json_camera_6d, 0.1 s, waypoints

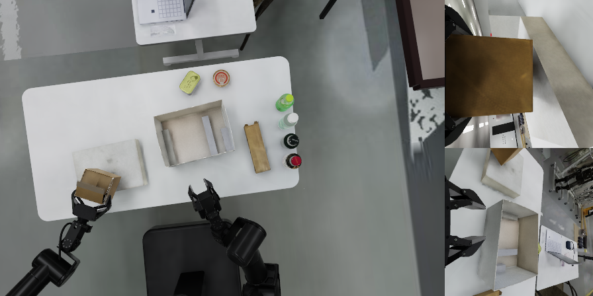R -88 140 1126, -39 -62 68, 90 -40 15, 50. L -480 154 1176, 28 -89 37, -93 -34 -11, 104. Camera 1366, 1 -6 -100
{"right": {"position": [-0.088, 0.140, 1.126], "rotation": [-0.180, -0.671, -0.719, 0.902, -0.405, 0.153], "gripper": 0.050}, "left": {"position": [-0.480, 0.154, 1.176], "rotation": [-0.222, 0.310, 0.924, -0.933, -0.344, -0.109], "gripper": 0.104}}

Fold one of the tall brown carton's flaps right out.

{"right": {"position": [-0.094, 0.147, 1.114], "rotation": [-0.230, -0.715, -0.660, 0.889, -0.430, 0.156], "gripper": 0.041}, "left": {"position": [-0.439, 0.171, 1.175], "rotation": [-0.266, 0.292, 0.919, -0.892, -0.435, -0.119], "gripper": 0.063}}
